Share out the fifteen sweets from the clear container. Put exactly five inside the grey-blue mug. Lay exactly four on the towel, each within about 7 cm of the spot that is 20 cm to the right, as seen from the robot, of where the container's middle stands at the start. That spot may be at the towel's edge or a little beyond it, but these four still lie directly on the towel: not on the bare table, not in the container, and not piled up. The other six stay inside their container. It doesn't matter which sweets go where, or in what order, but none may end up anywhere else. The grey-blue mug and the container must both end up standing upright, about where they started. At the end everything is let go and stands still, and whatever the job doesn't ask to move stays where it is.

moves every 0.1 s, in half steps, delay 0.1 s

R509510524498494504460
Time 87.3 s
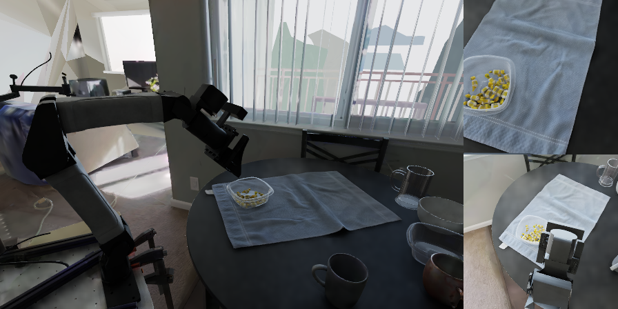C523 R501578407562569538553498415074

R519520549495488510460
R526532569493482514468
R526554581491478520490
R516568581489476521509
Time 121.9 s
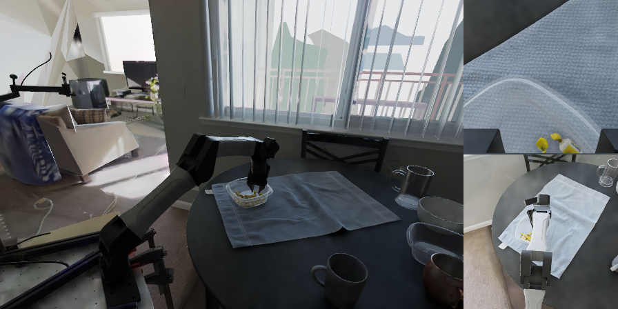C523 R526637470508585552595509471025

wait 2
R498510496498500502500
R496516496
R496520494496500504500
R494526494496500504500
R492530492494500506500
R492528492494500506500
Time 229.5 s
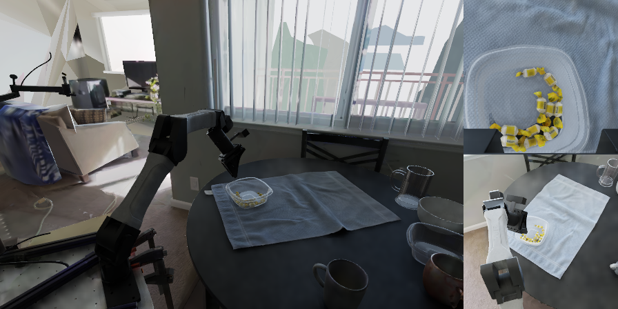C523 R503614463559580490530467411025

R480510507496500496500
R482510507
R481506511498500494500
R483504511498500494500
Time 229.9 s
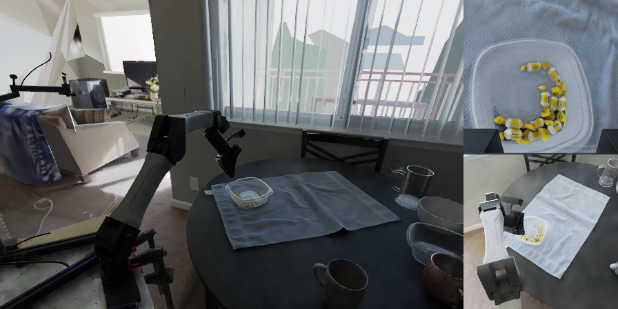C523 R500615464560579490531465412025

R487504509
R494506506
R500504504
hold
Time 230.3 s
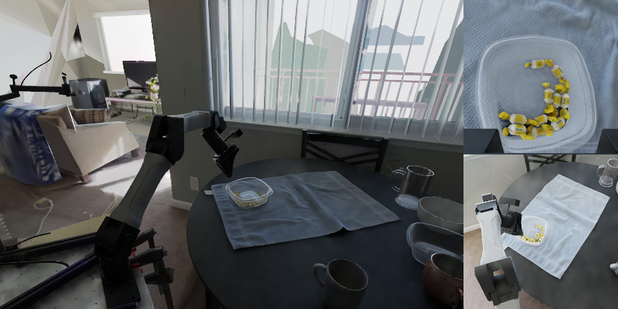C523 R498615465561579490532464412025

hold
hold
hold
R498498504
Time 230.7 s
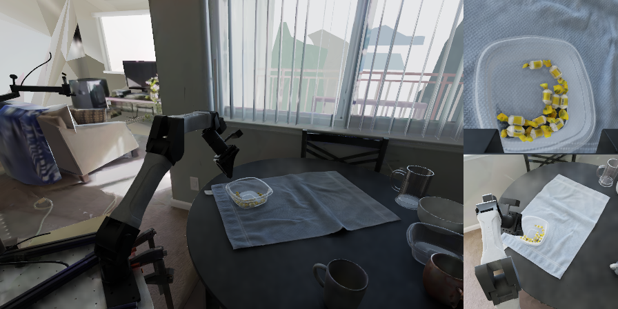C523 R498616465561578489530463412025

R498500504
hold
hold
hold
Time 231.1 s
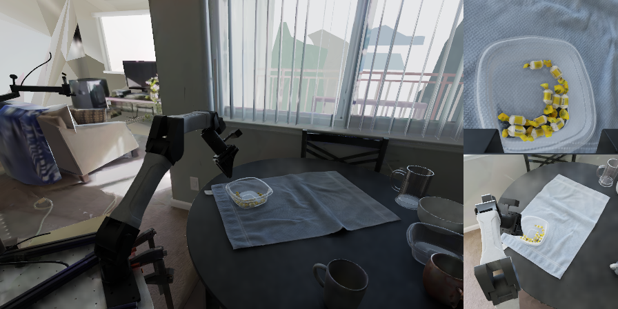C523 R498616465562578489530463412025

hold
R528510505504500500500
R554520509506502498500
R578530510510500499500
R595532513512500497500
R606526510514500497500
R605520514516498497500
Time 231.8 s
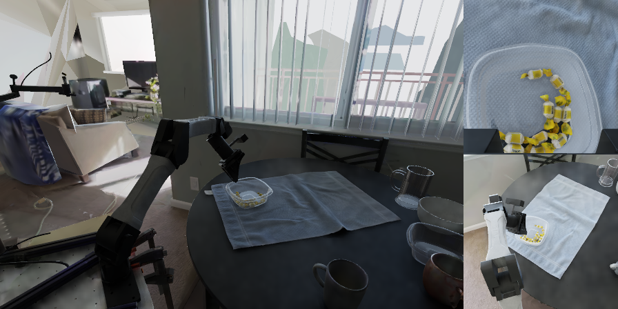C523 R506622465562577488528463411025

R573510518514494497500
R555516517512492499500
R541522516508492500500
R539534512506492502500
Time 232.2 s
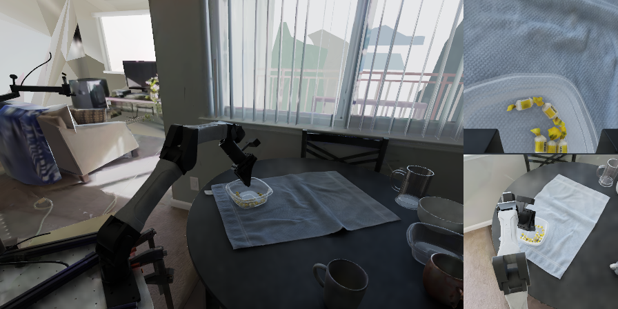C523 R517625464564576490526466410025

R530534510504494504500
R526530503502494504500
R524518503504496504500
R522512507504496502500
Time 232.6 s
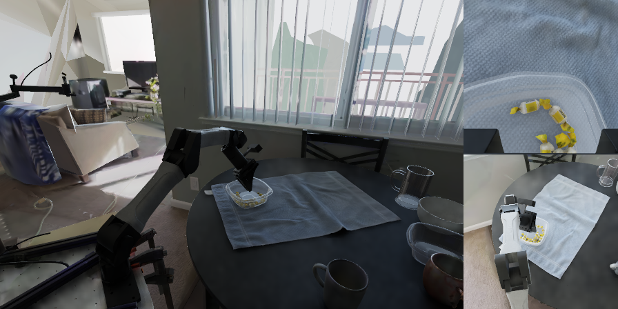C523 R519631464562577489528465411025

R518514507504496502500
R518516505
R516514503504498504500
R516518503
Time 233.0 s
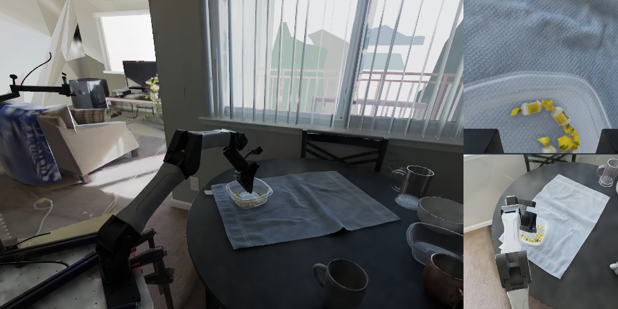C523 R519633465562577489529464411025

R514520499502498504500
R514514501
R516504501
R516502503
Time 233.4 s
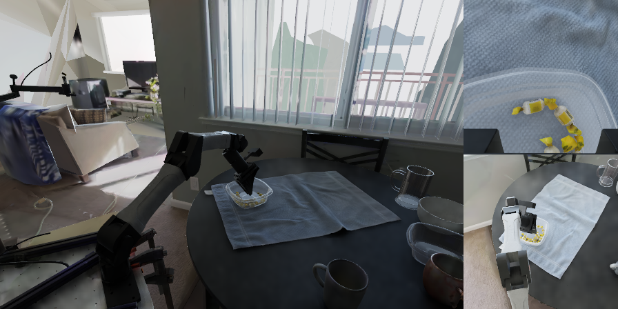C523 R519636464562578488529463412025

R516502503
R516502503
R516502501
R514502503
R512498505
R506498506
R500498506
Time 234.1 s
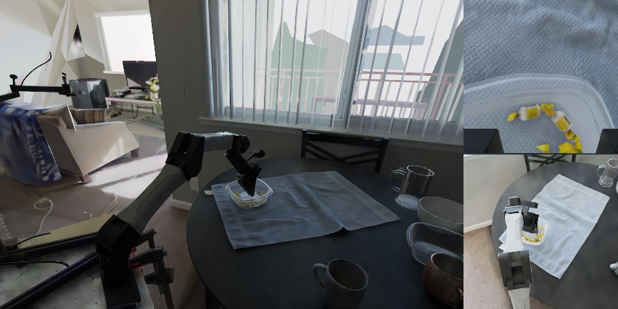C523 R521636464561579489530465411025

R498498506
R498498502
R496496500
R496498502
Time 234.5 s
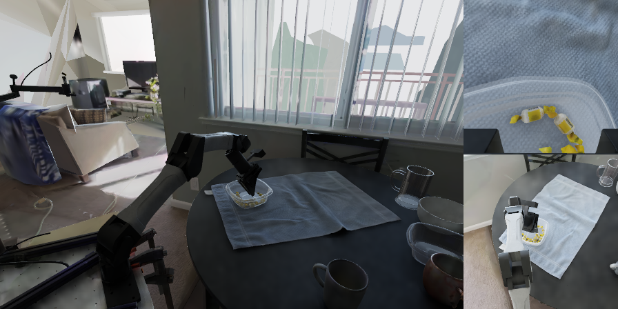C523 R521637464561579490530466411025

R496498502
R498498500
hold
R498506498498500502500
R496512496
R496516494496500502500
R496522494494500504500
R494528492494500504500
R495532490494500506500
R493526490494500506500
R493522490494500504500
R492522492494500504500
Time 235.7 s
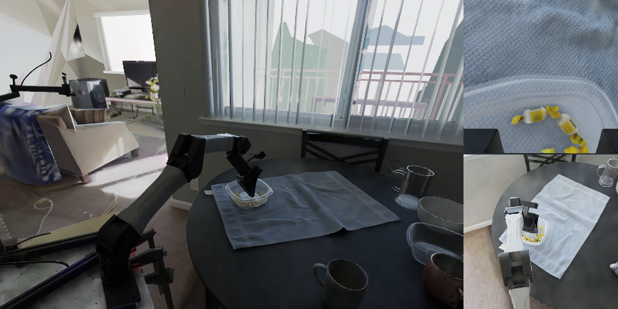C523 R521638465560579490530465411025

R492520492494500504500
R495518490494500504500
R495516490494500504500
R496512492
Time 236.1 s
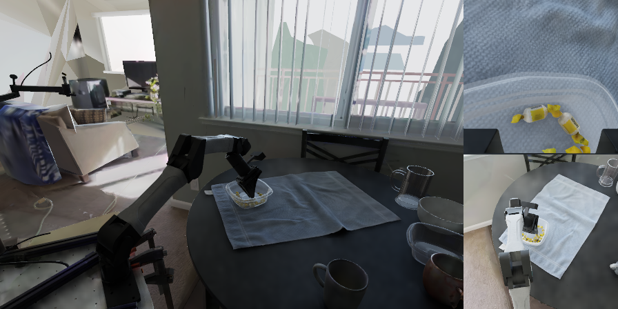C523 R521640464560579489531465412025

R496506494
R496506494
R496506494
R496506494
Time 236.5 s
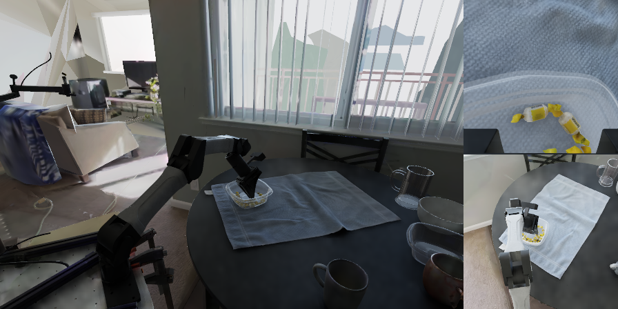C523 R521640464560579489531464412025

R496504494
R496504494
R496504496
R496504496
R496502498
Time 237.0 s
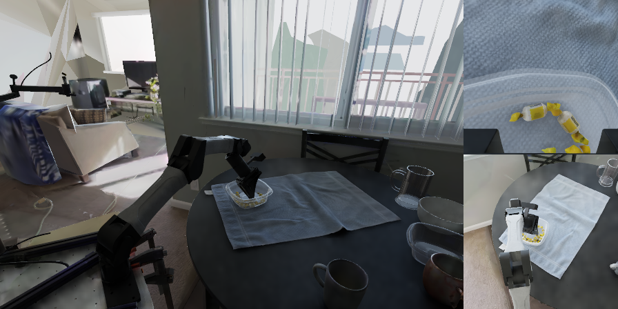C523 R521641464560579488531463412025

hold
hold
hold
hold
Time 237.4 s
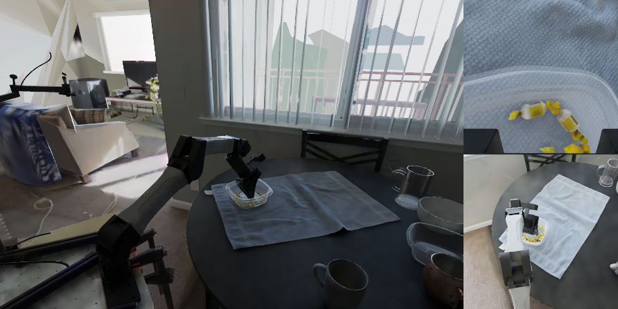C523 R521641463559580487531463412025

R500500502502500500495
R500500500502500500495
R500500500502500500495
R502498504502500498495
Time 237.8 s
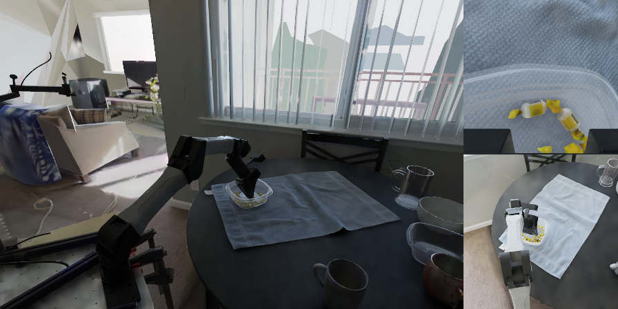C523 R521641463559580487531462413018

R500498504502500500495
R500496502502500500495
R500496502502500500495
R500496502502500500495
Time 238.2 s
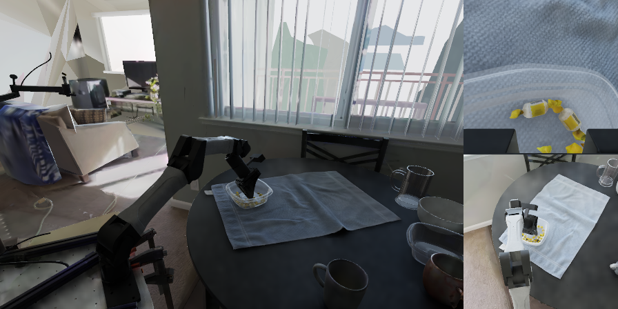C523 R520641463559580487531463413014

R500496502502500500508
R500496502
R500496502
R500496502
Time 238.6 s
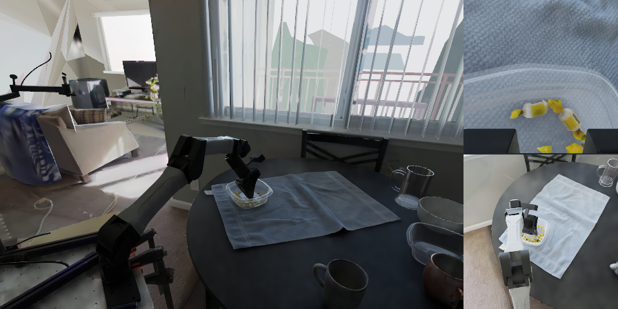C523 R520641463559580487531463413013

R500496502
R500496502
R500496502
R502496500
R502496500
R502496502
R500496502
R500496502
R502496502
R508452508508500494500
R511408519517500489500
R515364523525500483500
R519324527531500478500
R521344523527502477500
R534354510527496483500
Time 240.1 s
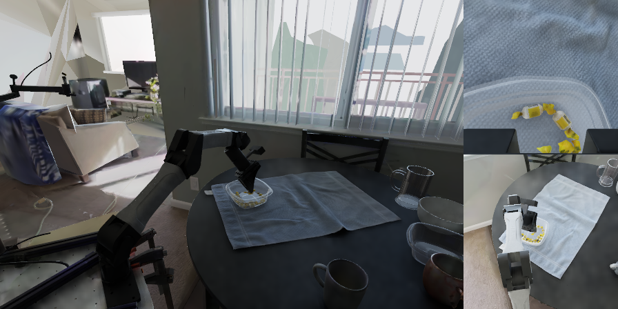C523 R521630465561579494531469410014

R544374494525492489500
R561414477520484499500
R580442460516478503500
R590464455514472505500
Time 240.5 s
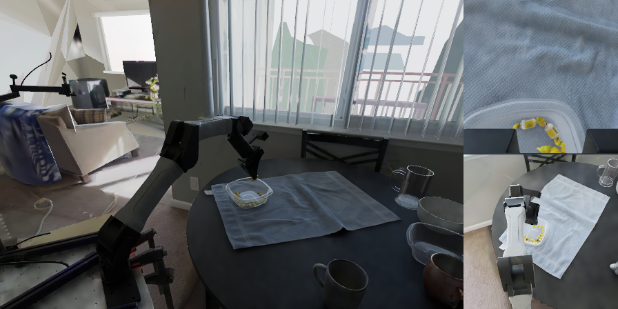C523 R523617465562579503534477409014

R586478456514466503500
R580476464516460501500
R574466470518456497500
R577450474523454489500
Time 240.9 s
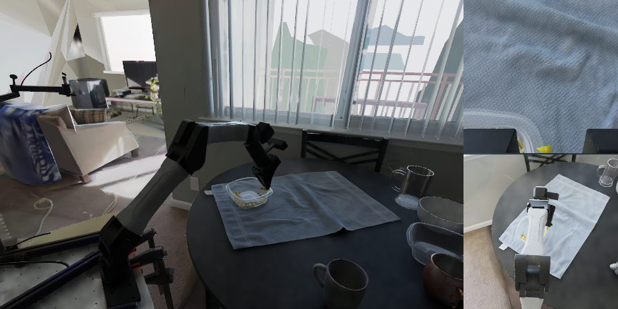C523 R536622453550585513547485413014

R582442472525454485500
R582444466525456481500
R582452464523456479500
R568476467519460481500
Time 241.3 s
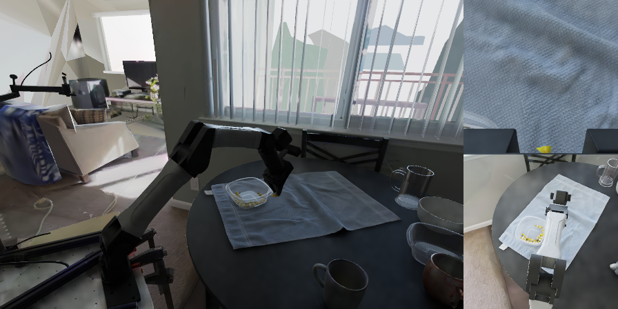C523 R545623444543585529563495422014

R557496475515464485500
R539514488509474488500
R528526501504482492500
R522528507500488492500
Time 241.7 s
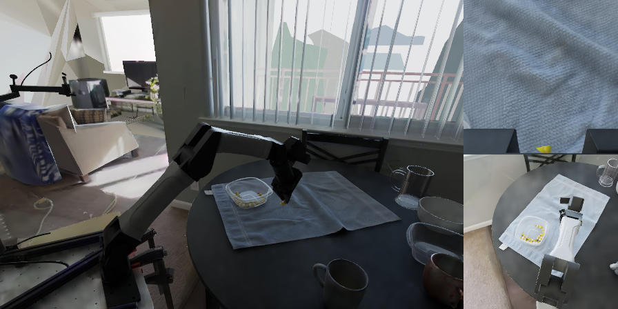C523 R550626438538583540572500431014

R516542505498492496500
R512556501494496500500
R508566496494498504500
R508566494492498504500
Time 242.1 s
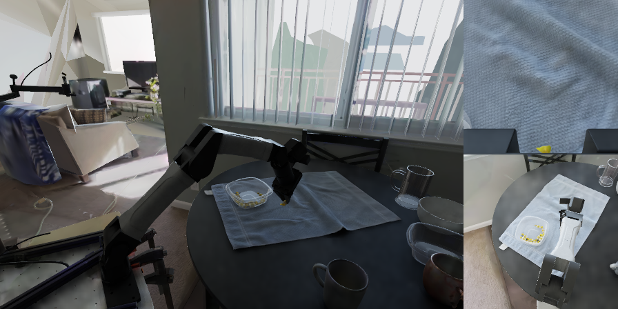C523 R551628439537583543575501434014

R510552497494498502500
R512542495494498500500
R512536497
R512534495
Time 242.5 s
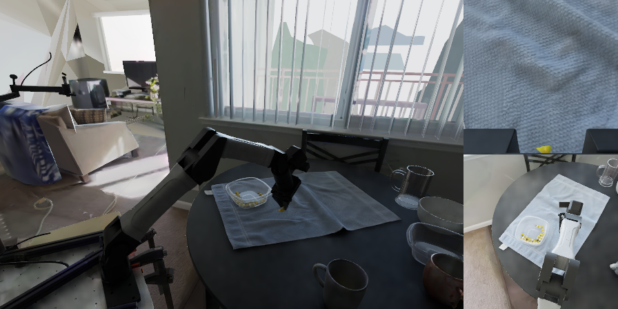C523 R549634439533585541575502434014

R512536495494500498500
R510542495494500500500
R512538495494500498500
R514532495
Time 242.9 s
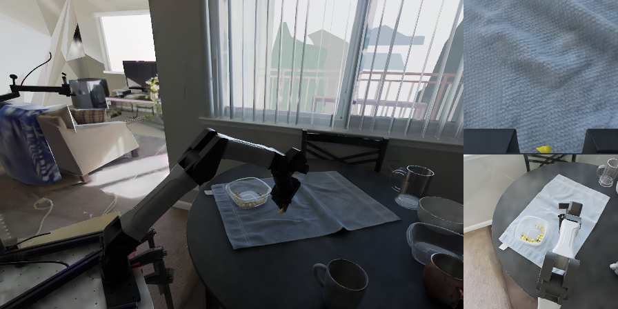C523 R549636438532585541576503435014

R516524497496500496500
R516522497496500496500
R516522497496500496500
R516522497496500496500
R516518497496500496500
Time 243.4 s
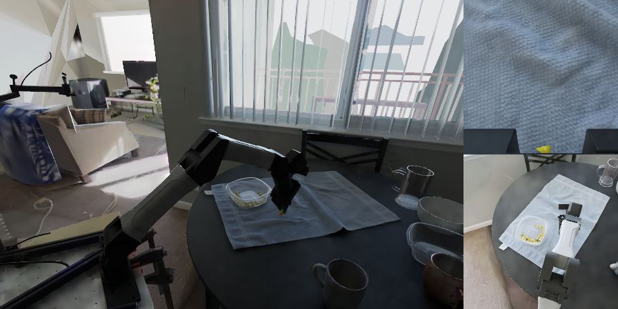C523 R549638438531586540576503435014

R516506499496502494500
R518490499498502492500
R516486501500502492500
R512490501
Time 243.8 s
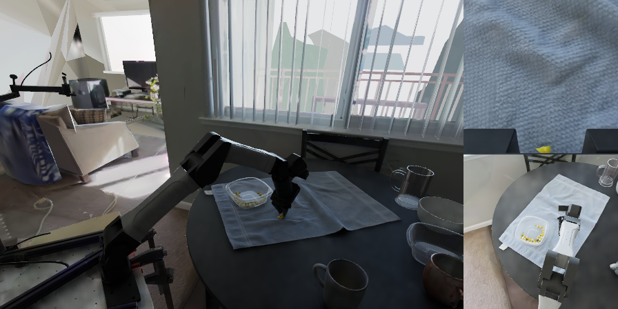C523 R549641438531586540576502435014

R506492498
R504494498
R502494498
R500494500
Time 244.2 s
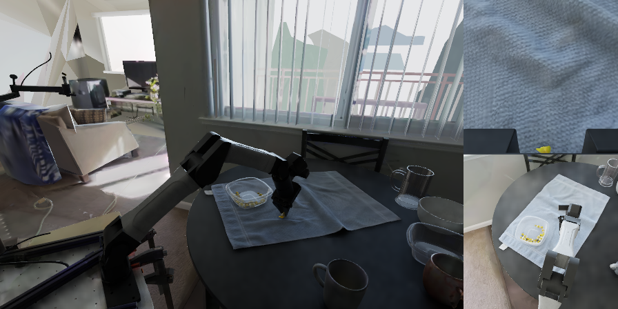C523 R550640438533586540576501435014

R500496500
R500496500
R500496500
R500496500
R500496500
R500496500
R500496500
hold
R500496500500500500514
R500496498500500500509
hold
R500496500500500500495
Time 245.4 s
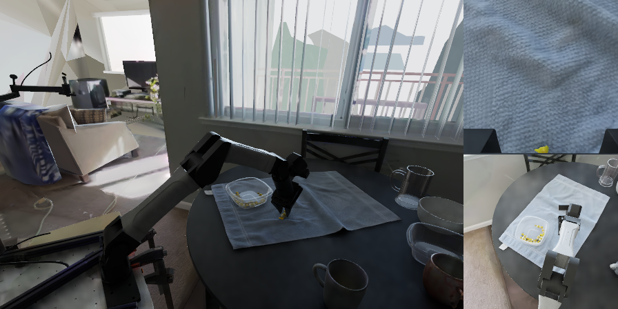C523 R550640438533586540576501435022

hold
hold
hold
hold
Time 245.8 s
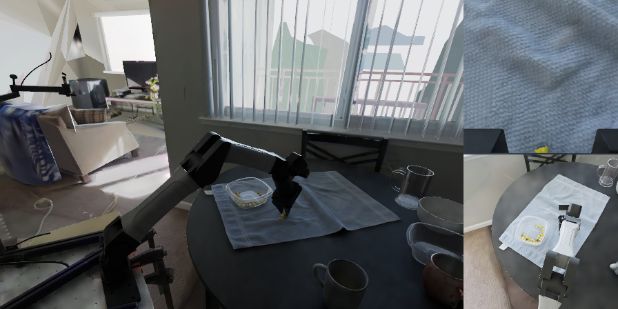C523 R551640438533586540576501435022

R506452502504500492500
R514406507509500484500
R517360511513500477500
R521318513518500469500
R516348509513500475500
R489376519509508484500
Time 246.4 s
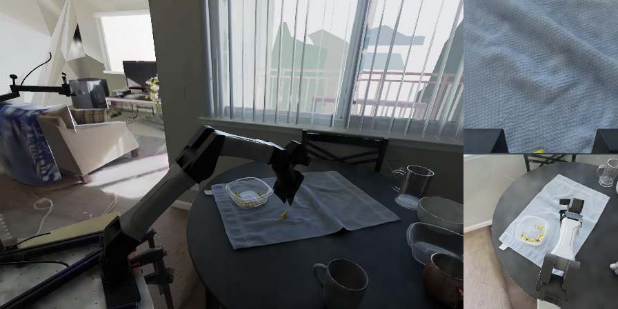C523 R553629439539581543576498435022

R464410530504516496500
R434460541497524510500
R411484551493530520500
R395498559489532521500
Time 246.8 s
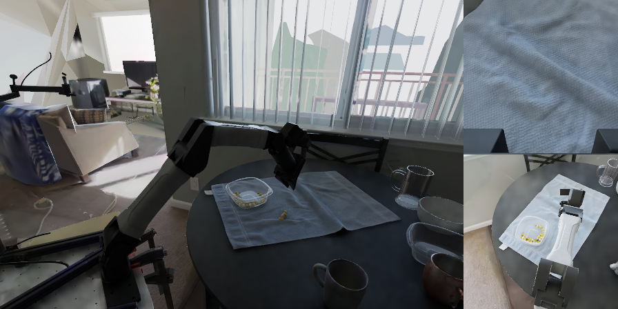C523 R553613442549577542570494429022

R395504553489534521500
R400514539485538519500
R403520525483542519500
R405522521481544515500
